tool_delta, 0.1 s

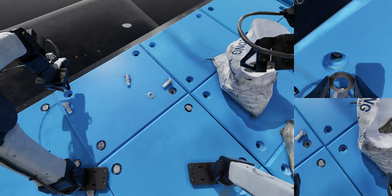R 299 266 217, -3 89 46, 100 2 4, 98. L -349 515 269, 2 100 -5, 100 -1 7, 29. Camera 566, 2 92 40, 100 -2 0

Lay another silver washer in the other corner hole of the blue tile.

R500500500 L495491494502503507494
